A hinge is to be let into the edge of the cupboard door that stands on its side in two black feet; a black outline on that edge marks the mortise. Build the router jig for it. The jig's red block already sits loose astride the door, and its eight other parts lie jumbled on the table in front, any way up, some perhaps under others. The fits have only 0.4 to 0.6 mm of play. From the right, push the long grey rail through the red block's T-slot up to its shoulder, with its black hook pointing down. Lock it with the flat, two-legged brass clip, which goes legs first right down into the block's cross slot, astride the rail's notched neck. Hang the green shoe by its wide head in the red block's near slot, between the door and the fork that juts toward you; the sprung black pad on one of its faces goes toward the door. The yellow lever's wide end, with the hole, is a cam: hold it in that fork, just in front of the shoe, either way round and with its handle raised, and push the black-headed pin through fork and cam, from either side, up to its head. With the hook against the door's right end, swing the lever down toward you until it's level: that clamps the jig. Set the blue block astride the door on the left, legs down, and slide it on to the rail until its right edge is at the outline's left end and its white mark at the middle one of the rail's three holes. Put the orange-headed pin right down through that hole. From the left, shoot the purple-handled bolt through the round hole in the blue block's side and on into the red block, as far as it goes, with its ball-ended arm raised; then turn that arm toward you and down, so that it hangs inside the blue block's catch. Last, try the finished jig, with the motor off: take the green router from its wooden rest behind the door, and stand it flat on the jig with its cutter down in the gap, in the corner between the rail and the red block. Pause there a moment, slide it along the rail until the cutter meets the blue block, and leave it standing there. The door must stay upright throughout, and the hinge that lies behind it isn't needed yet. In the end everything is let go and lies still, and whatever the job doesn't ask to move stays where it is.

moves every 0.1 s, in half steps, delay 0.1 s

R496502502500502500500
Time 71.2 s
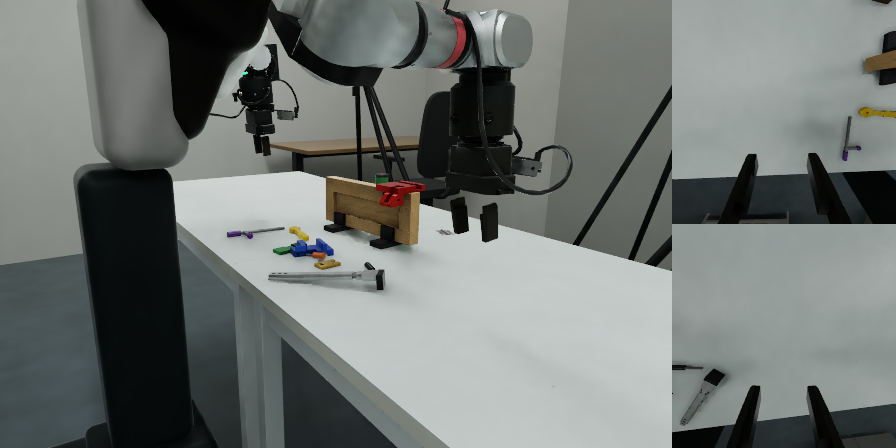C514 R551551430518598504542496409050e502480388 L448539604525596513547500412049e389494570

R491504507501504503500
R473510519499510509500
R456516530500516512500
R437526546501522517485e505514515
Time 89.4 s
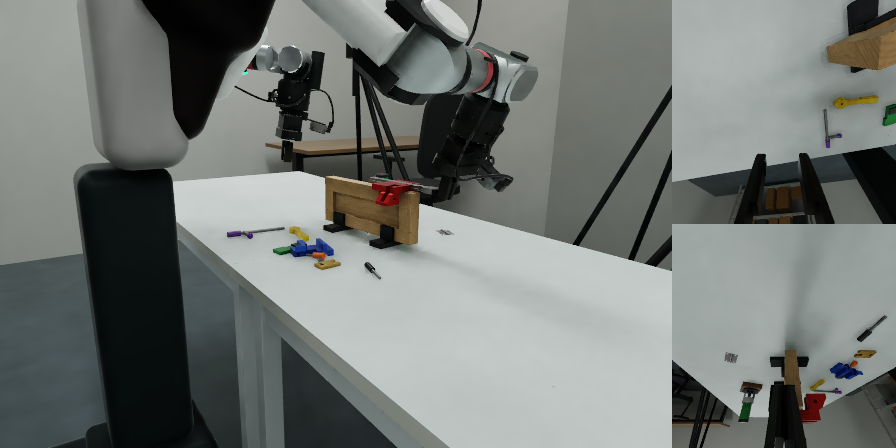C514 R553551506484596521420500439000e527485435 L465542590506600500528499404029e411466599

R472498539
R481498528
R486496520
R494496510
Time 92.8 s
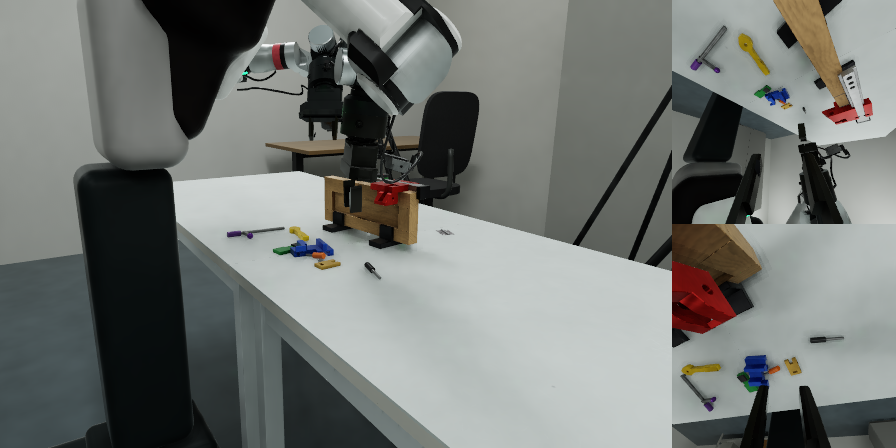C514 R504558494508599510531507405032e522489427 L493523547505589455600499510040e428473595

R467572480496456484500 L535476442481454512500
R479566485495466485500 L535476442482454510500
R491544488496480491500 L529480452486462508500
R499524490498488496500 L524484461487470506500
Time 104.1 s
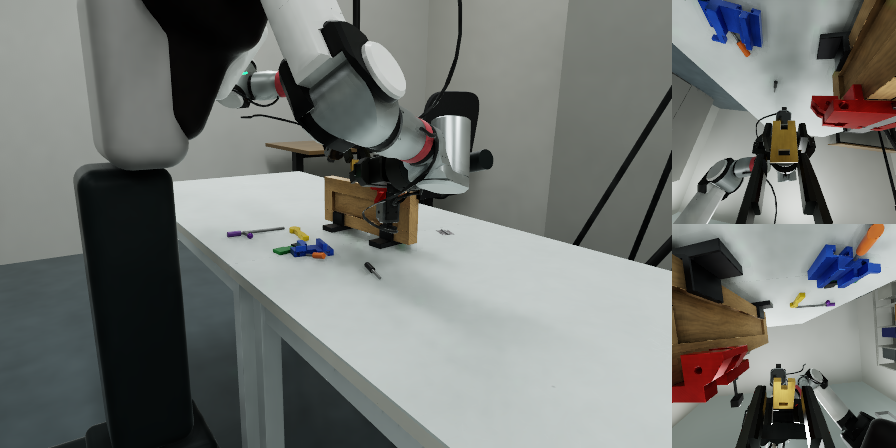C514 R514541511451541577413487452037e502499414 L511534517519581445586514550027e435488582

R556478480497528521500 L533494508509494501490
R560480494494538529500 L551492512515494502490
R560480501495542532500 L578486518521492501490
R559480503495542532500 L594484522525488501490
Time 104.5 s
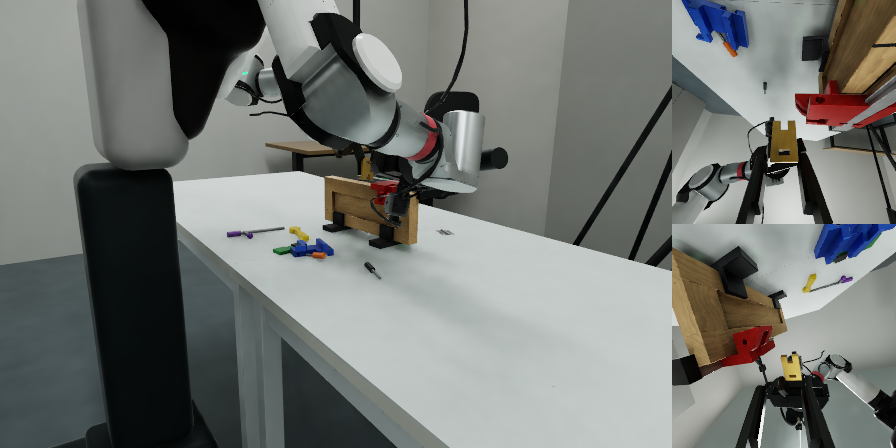C514 R526536509464535586409468475037e500498409 L521533520520587454582510556027e443485581

R561480504495542532500 L595486520525488501490
R560480505495542532500 L586490516523490500490
R560482505495542532500 L560498513516494500490
R559482503495542532500 L538504507512498500490e533494473
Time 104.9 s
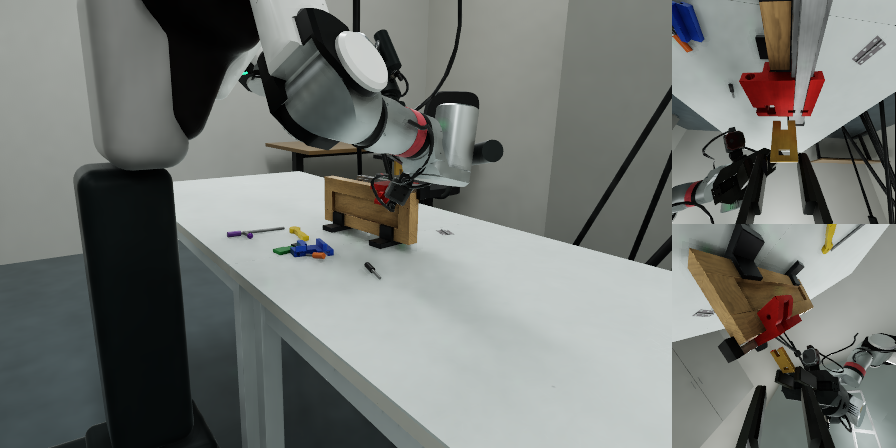C514 R539531511485532593417445505037e496497405 L538532523523593470578501563027e457481576

R559482503495542532500 L517508503506498501490e516504481
R555482502493540531500 L507502497
R545484503495532525500
R536488503496524519500e529472482
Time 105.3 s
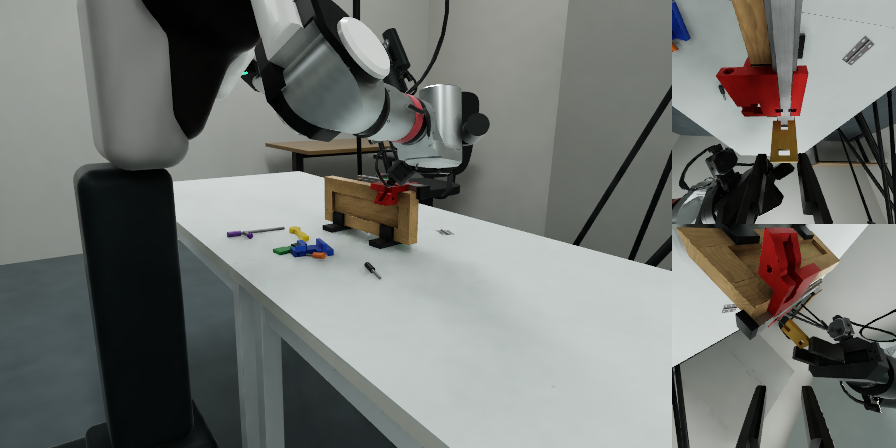C514 R551527511505534594437428530037e497494400 L540533524522594473577500564027e460480573

R521494503497514512500
R511494502498508503500
R504498500
hold
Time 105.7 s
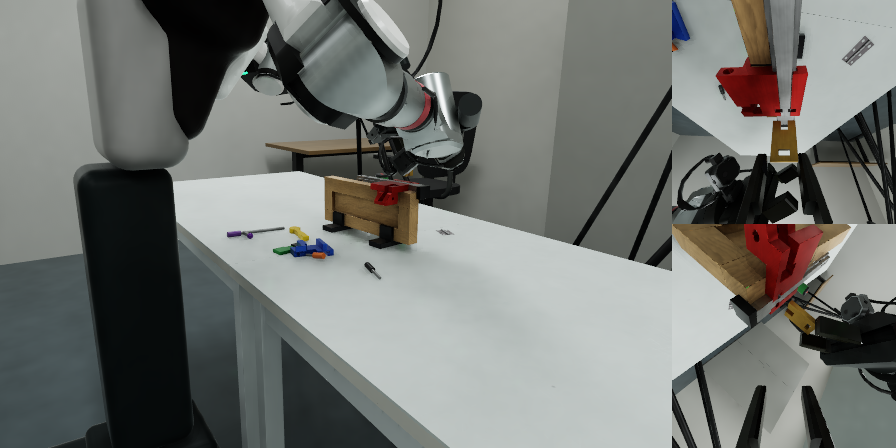C514 R554526512510536593444425535037e501491398 L540533524522594473577500564027e460480573

hold
hold
L502504501
L502506501
L502512501
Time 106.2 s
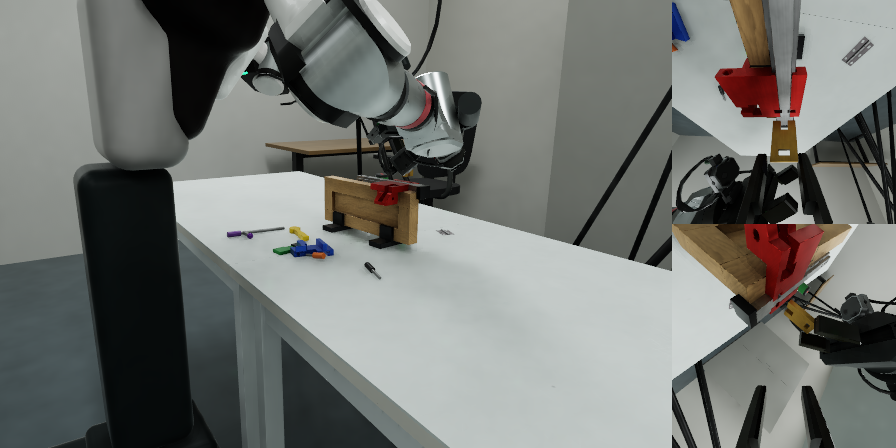C514 R554526512510536593444425535037e501490398 L540533524522594473577500564027e460481573

L500518500502502501490
L499518502
L500514500
L500512500
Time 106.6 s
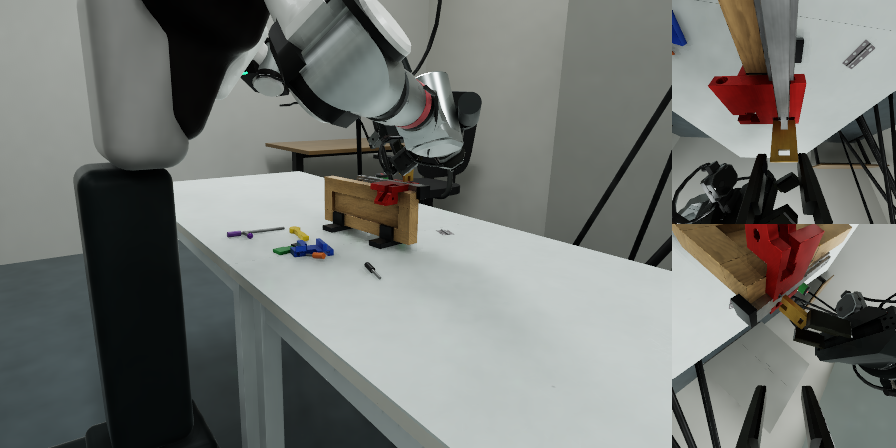C514 R554526512510536593444425535037e501490398 L540536524522594473578500563027e460481572

L498512499
L498510499
L498508499
L496508500
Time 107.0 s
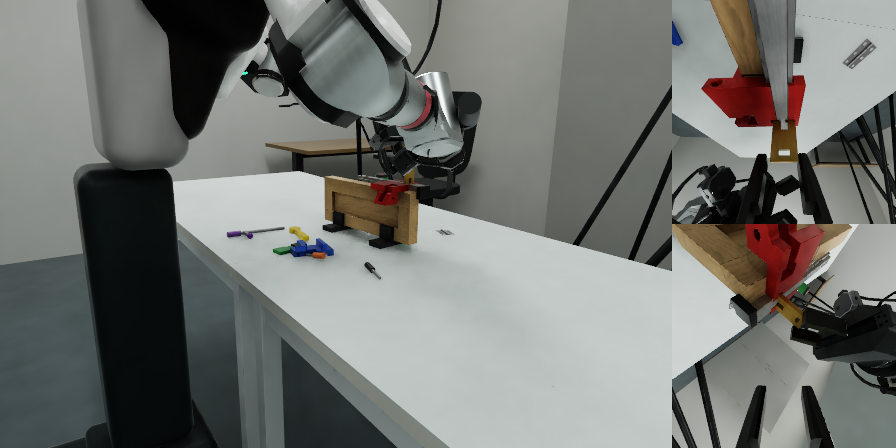C514 R554526512510536593444425535037e501490398 L541537524522594473578500563027e460481572

L496508500
L497508501
L497508501
L496508500
L496508500
L496508500
L496508500
L496508500
L496508500
L496508500
L496508500
L496508500
L496506500
L494504499
L494504499
L494504499
L495504501
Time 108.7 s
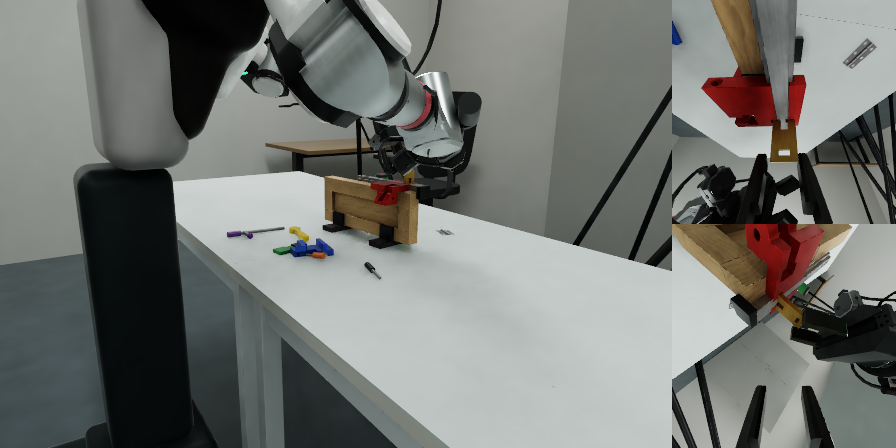C514 R554526512510536593444425535037e501490398 L541537524522594473577500563027e460481572

L498506503
L499506502
L502504501
L500504500
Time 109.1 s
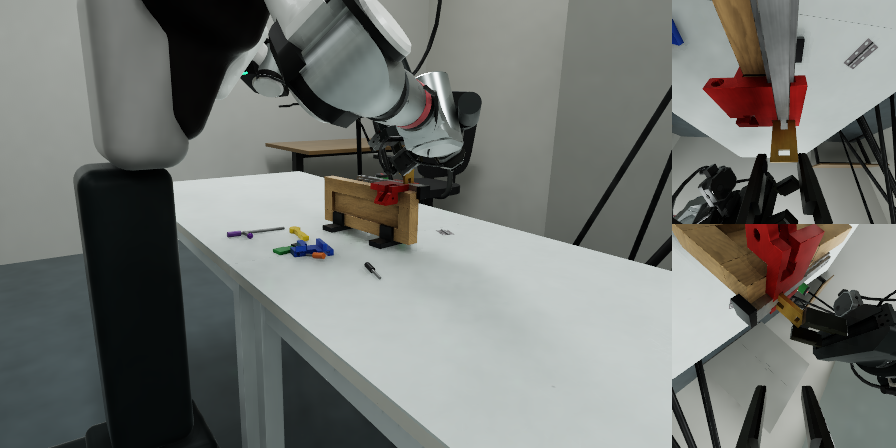C514 R554526512510536593444425535037e501490398 L541537524522594473578500563027e460481571

L499504497
L496504500
L495504501
L497506501
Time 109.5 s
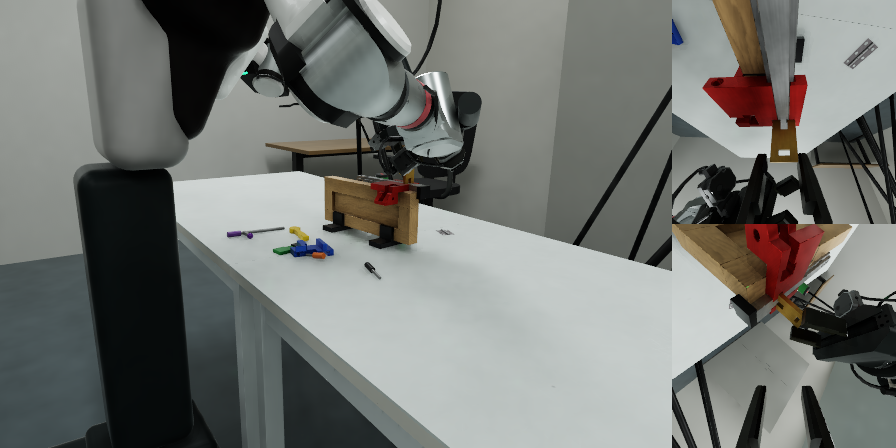C514 R554526512510536593444425535037e501490398 L540538524522594473578500563027e460481571

L499504502
L499504502
L499506502
L499506502
hold
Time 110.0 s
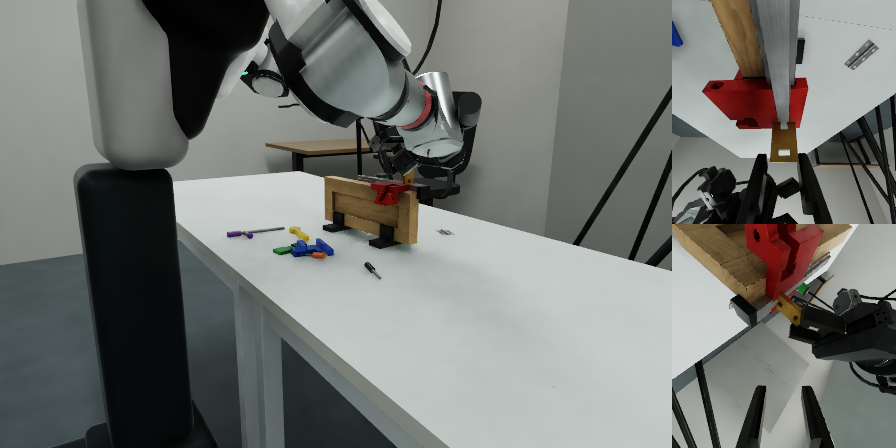C514 R554526512510536593444425535037e501490398 L540538524522594473578500563027e460482571

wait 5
L500502500
L500506500
L499508502
L499510502
L499510502498500499490
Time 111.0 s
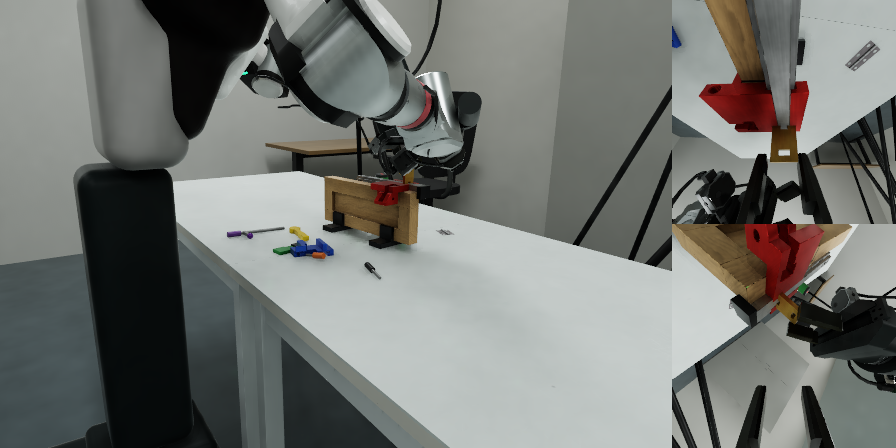C514 R554526512510536593444425535037e501490398 L540540524522594473578500563027e460482571

L499508502
hold
hold
hold
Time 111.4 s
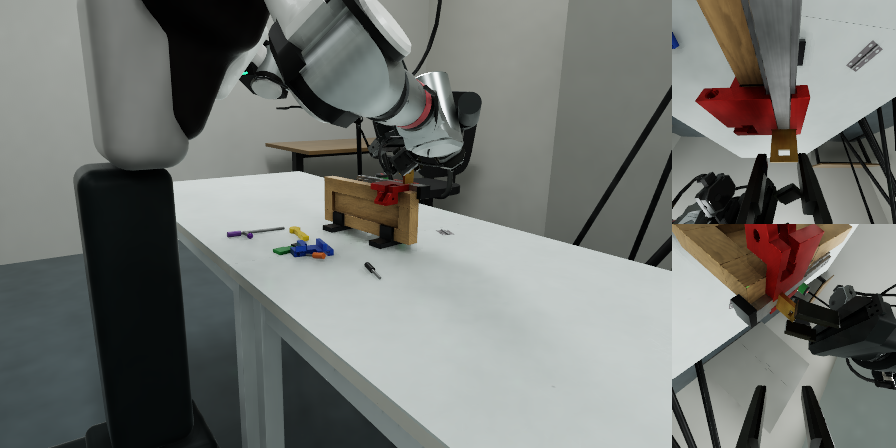C514 R554526512510536593444425535037e501490398 L540540524522593472578500563027e459483571

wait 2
L500502500500500500514
L500502500500500500509
L500502500500500500505
L501496498
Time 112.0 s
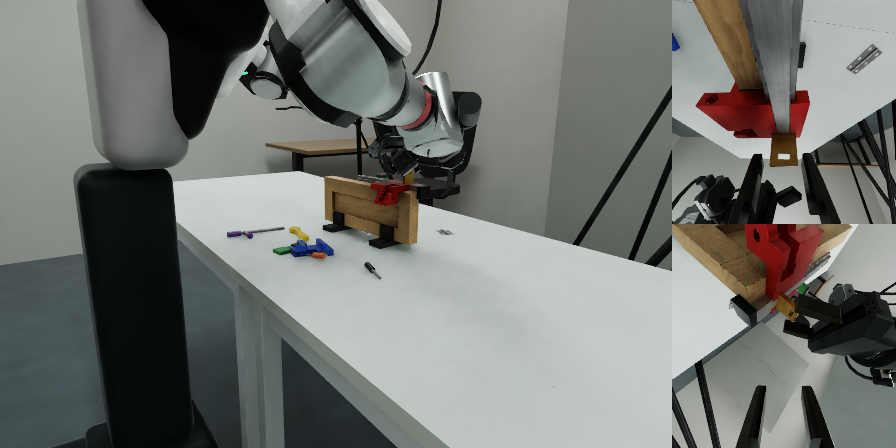C514 R554526512510536593444425535037e501490398 L540541525522594473578500563036e459483571

L501496498
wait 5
R498500499499496497500 L500496500
R495500497499494495500 L499494502
R489498496497488486500 L492480505500502500500
R479498492495478478500 L485468510500504500500
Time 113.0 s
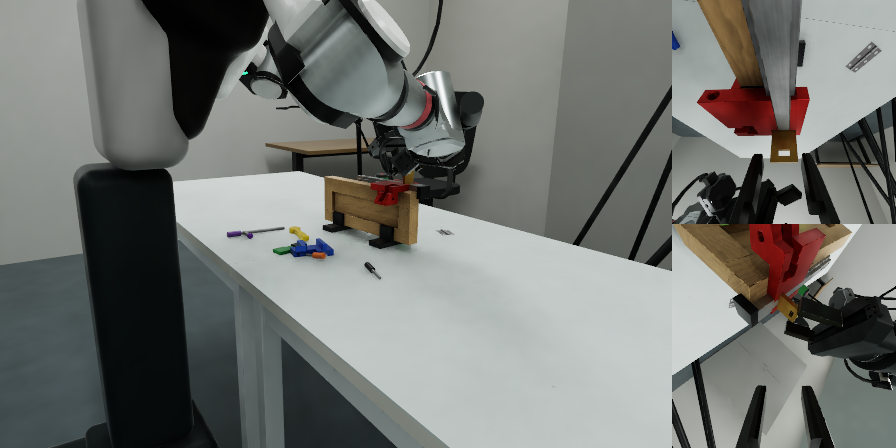C514 R553526511507537593438429533037e501491398 L539539525522594472578500562036e458482572

R475496487493470468483 L468464507503516499500
R472496485492464463483 L452466502505524499500
R470494484490464462490 L431480491508536498500
R470492484491464460500 L413494485510546499500
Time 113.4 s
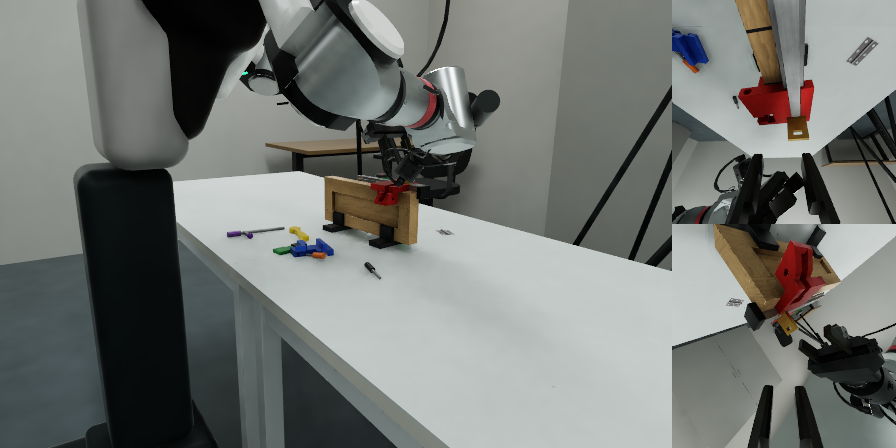C514 R547525509495542590416450519021e500491398 L530532524519594472588497548036e455480577

R467492485492462458500 L400508480511550502500
R467492485492462458500 L399512477512552500500e472514509
R469492486492460458500 L396518475512552500500e471520506
R469492486492460458500 L397520473509550501500
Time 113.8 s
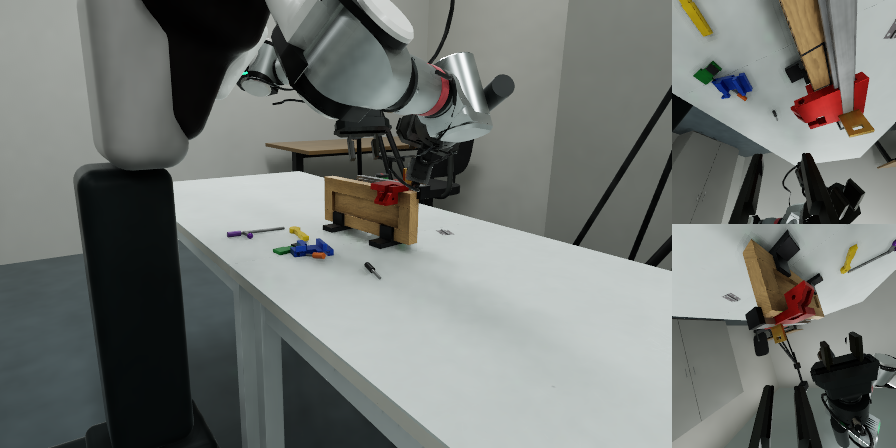C514 R540524506484551585402479495020e503488397 L509534520509596475599494511036e450481580

R469492486495462457500 L395530477509550501500
R465490484495460457500 L397536478510550499500
R465492484494460459500 L401548478512550500500
R467492485494460459500 L407554479511550502500
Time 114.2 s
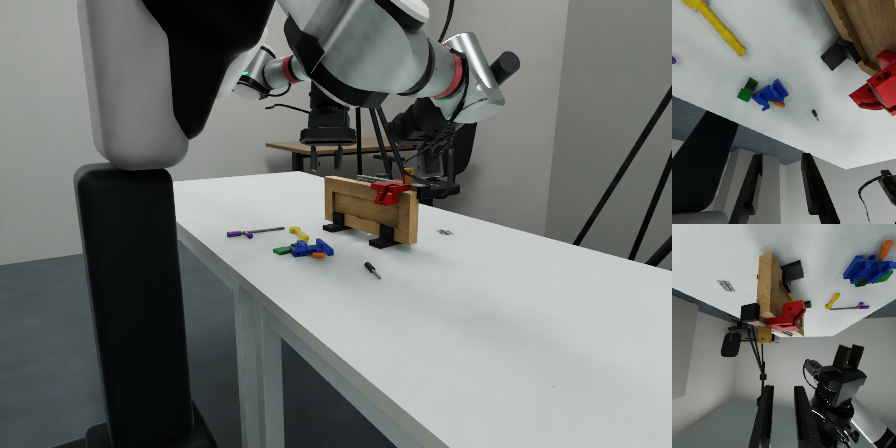C514 R533523503479560577406509467020e508484396 L488541515501598481596494473036e446485580

R465492484494460459500 L415566479511550502500e486532477
R465492484494460459500 L422574479510550499500e487536471
R465492484492458458500 L432582480509548501500
R465492484492458458500 L445590486509546501500
